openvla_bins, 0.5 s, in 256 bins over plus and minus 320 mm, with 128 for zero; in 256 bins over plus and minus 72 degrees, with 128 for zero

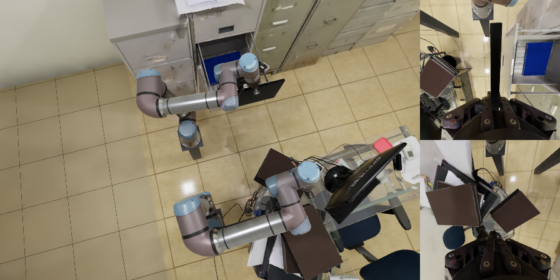R 453 229 1038, 33 38 86, -26 -84 47, 1. L 252 -281 1200, 30 15 94, -23 -94 23, 17. Camera 2306, 0 -24 -97

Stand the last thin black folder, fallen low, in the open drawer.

128 128 128 128 128 128 0 110 78 143 128 128 128 1
